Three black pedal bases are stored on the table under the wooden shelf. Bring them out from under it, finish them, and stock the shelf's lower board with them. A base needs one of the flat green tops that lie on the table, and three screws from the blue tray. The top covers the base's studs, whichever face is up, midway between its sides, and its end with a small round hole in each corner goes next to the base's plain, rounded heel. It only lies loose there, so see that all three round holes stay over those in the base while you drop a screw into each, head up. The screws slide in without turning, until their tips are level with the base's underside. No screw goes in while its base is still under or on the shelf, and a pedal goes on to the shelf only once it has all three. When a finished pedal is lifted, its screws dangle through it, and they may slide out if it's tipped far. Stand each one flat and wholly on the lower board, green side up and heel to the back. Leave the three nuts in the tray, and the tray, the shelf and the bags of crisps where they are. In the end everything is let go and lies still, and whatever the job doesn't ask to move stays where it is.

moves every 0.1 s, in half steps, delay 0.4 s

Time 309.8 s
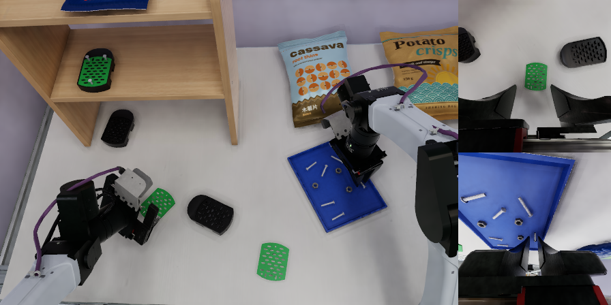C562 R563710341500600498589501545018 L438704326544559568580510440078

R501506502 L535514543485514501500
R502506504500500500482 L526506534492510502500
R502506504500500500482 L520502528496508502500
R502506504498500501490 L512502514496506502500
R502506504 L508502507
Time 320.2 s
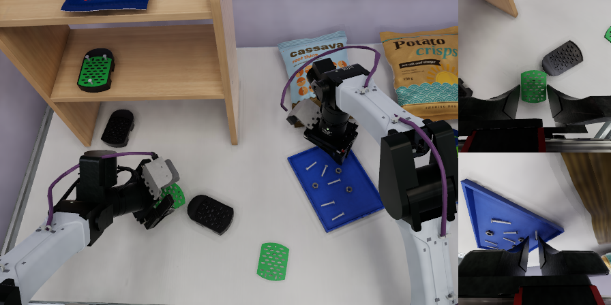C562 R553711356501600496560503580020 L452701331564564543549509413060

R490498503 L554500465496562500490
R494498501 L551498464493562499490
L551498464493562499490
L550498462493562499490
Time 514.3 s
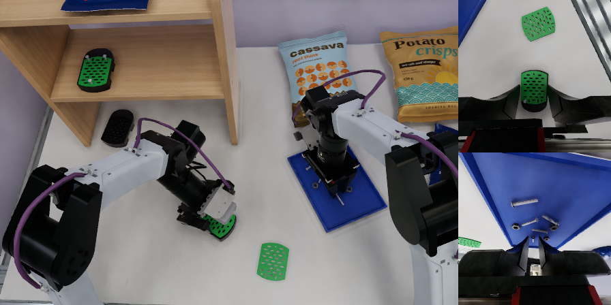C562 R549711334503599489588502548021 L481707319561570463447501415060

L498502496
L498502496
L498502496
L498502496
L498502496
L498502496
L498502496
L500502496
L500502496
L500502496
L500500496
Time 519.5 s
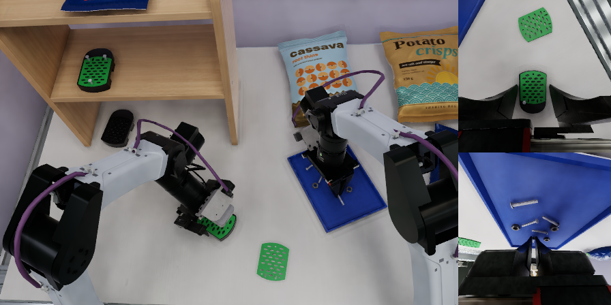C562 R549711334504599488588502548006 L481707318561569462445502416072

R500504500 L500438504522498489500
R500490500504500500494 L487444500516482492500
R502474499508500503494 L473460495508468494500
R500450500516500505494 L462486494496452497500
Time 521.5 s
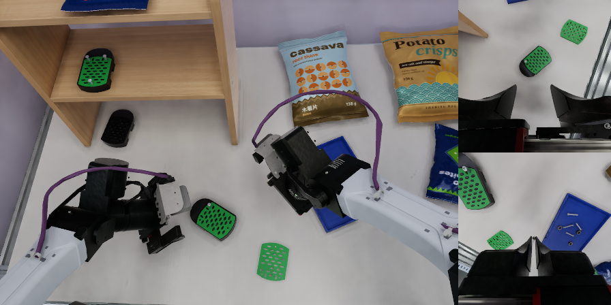C562 R520696325469588536572496570007 L460694316571564529531508405077

R422410514544492543494 L460506522502448495500
R419408513544492545494 L456506524502444495500
R435416508539494539494 L463508520500454496500
R424418504541492542494 L459506520502450495500
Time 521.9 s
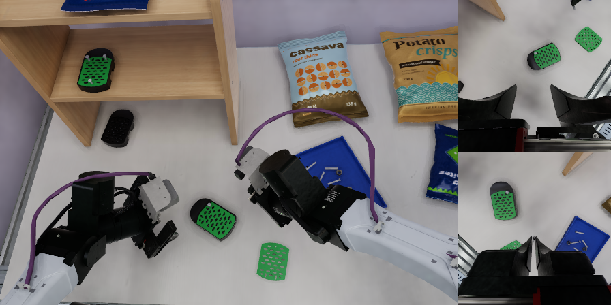C562 R507692322451574546564494577007 L454694316563562546556505417077

R419420504543490548494 L455504522504446494500
R409428500548488552494 L447506519504438494505
R400436496550486556494 L443502521506432495505
R396438497548486557494 L442500522506432495500
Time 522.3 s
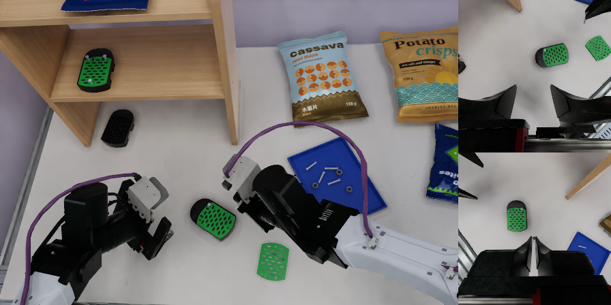C562 R497689321440561551560492580007 L450694316554561558571503429077

R399432498550486560494 L441504520506432495500
R411434504544490554494 L448504517505438496500
R425442506539492548494 L454504516505446496500
R451456509527498533494 L467504514503460496500
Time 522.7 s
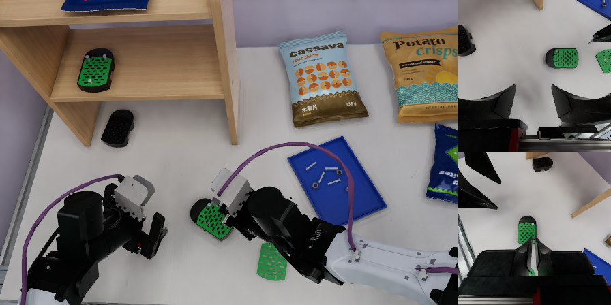C562 R485689319427543553555489583007 L444694316540559570586502449082

R470462512521500525494 L475508512502472499500
R480462514517502521494 L482510509502480499500
R482462513513502518494 L487510509503486501500
R486460512512502516494 L488510508503488501500
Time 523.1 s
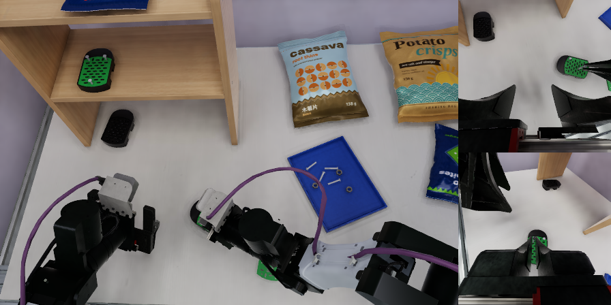C562 R473693317418525552550487586007 L438693317524556579595500470082

R487460511511502513494 L491508509503490501500
R487458511511502513494 L494504510503492501500
R487462511510502511494 L496498511504496500500
R487468511509502509494 L498494510
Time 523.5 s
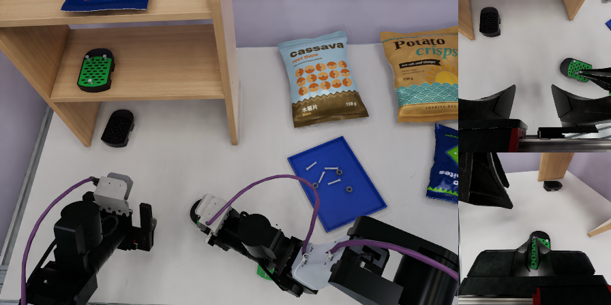C562 R472697318417523552550486586007 L436693317520556580597499477082

R486470512509502509494 L499494507
R486466512509502509494 L499496503
R486462512509502509494
R487462511509502509494
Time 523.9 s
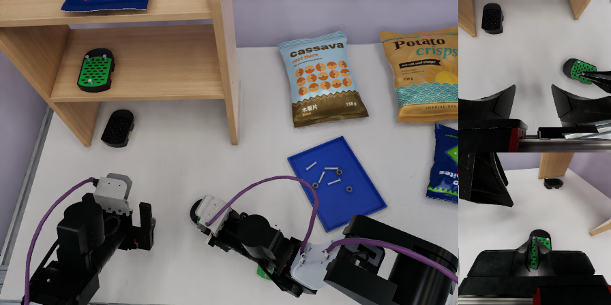C562 R472699318418524552550486586007 L436694317516556581598500480082

R487462511509502509494
R487462511509502509494
R487462511509502509494
R487462511507502510494
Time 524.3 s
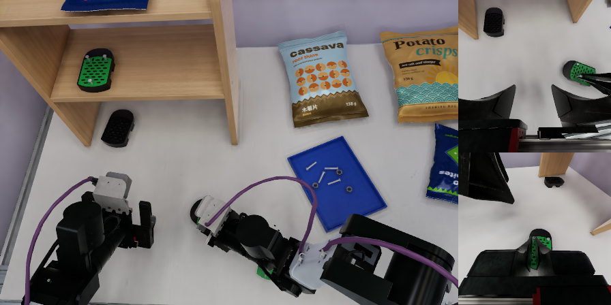C562 R472700318418524552550486586007 L436694318517555582598500480082

R488464508507502510494
R492470506506502508494
R495474503505502506494
R495478503505500506494 L499504498
R496480500503500505494 L499504498
R496482500
R497486499
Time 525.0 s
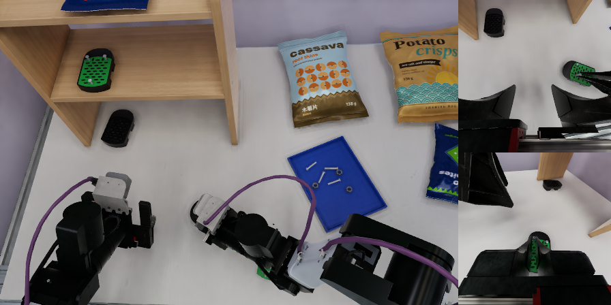C562 R471698319418522553551485585007 L436693318517555582598500480082

R497488499
R500488500
R500490500
R500494500
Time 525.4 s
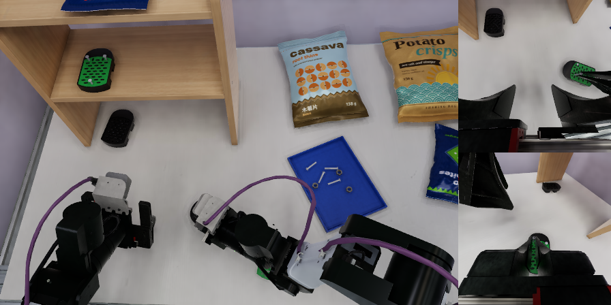C562 R470697319418520553551485585006 L436693318517555582598500480082

hold
R502506499
R502506499
R502506499
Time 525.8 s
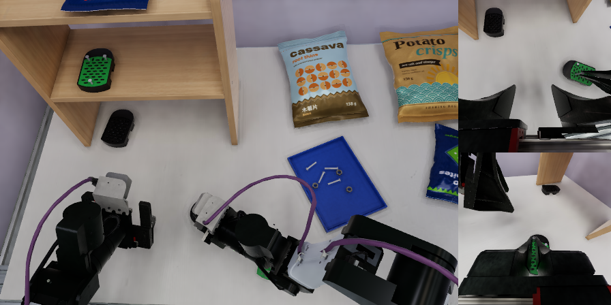C562 R470695319418519553551485584006 L436694318517555582598500480082

R502506499
R502506499
R502506499
R500506500
R500506500
R502512499
R502520499496500497494
R502524499
R504526498496500495494
R504530498496500495494
R504534498495500494494
R504538498495500494494
R505542497494500492494
R504544498494500492494
R504542498494500492494
R504542498494500492494
R502542499494500492494
R502542499495500494494
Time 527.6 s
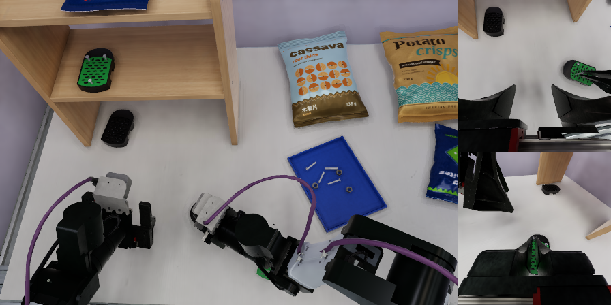C562 R470696319418519553551485584006 L436694318517555582598500480082

R500542500495500494494
R500536500495500494494
R500528500496500495494
R500522500
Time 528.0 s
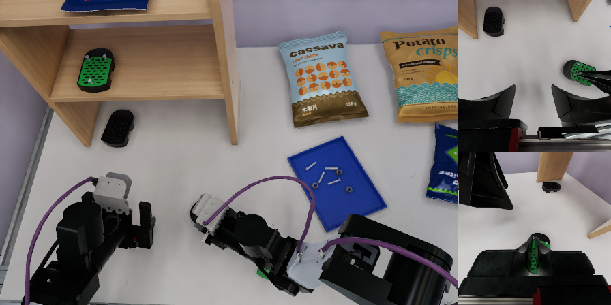C562 R470698319418521553551485585006 L436694318517555582598500480082

R502524499
R502524499
R502522499
R502522499
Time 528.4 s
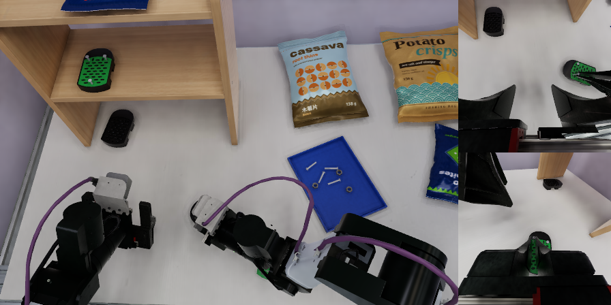C562 R470699319418522553551485585006 L436694318517555582598500480082

R504516498
R502506499
hold
hold
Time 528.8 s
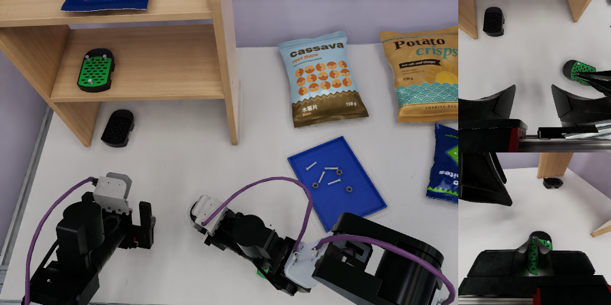C562 R470701319418523553551485585006 L436694318517555582598500480082

hold
hold
R502502499
hold
hold
R502502499500500500514
R502502499500500500510
R502500499500500500509
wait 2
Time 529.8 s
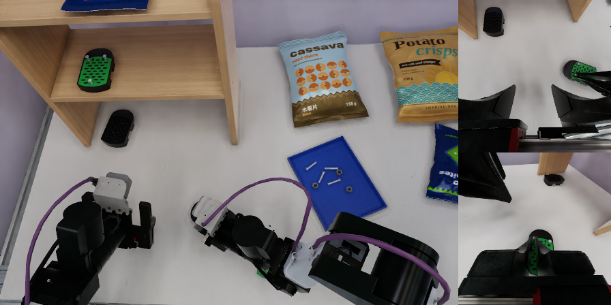C562 R470703319419524553551485585007 L436694318517555582598500480082

hold
R502484499501500502500
R502468499504500505500
R511444504503496505500
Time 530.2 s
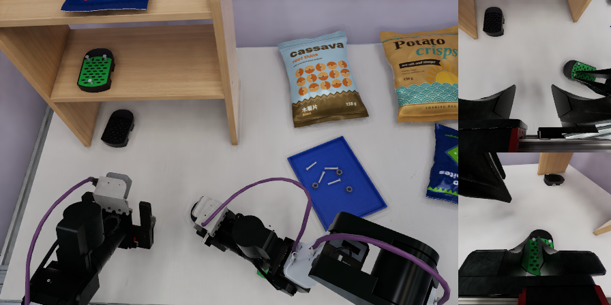C562 R470703319419525553551485585017 L436694318517555582598500480082

R520418510503490505500
R539426521496482495500
R553448532488474484500
R566492530481468467500
R565520519476462456500
R559522511477456453500
R562514508479454452500
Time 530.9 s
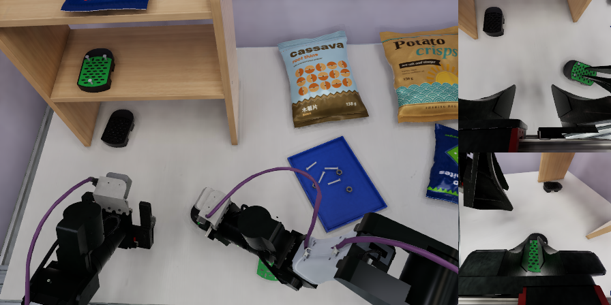C562 R473693321416523550548487587017 L436694318517555582598500480082

R564510504482454453500
R568510502483454452500
R574512501485454452500
R576518501484454450500
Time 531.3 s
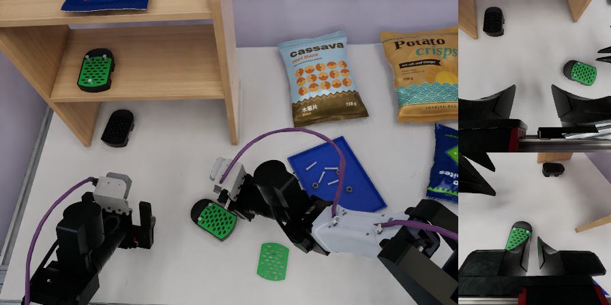C562 R484695329418543537536490593017 L436694318517555582598500480082

R580532499484454445500
R587544495482456444500
R590544494483456444500
R593536494486458444500
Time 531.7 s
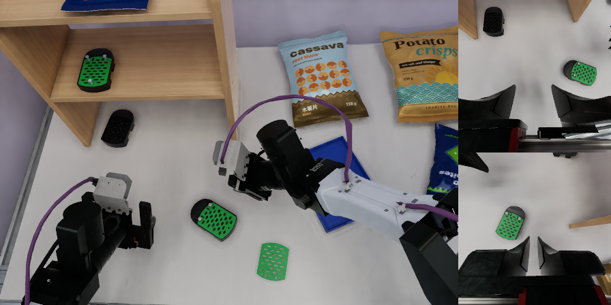C562 R492693335424561521518489598017 L436694318517555582598500480082

R594528501492460444500
R596526504495460445500
R599524507499462443500
R601522511500462442500
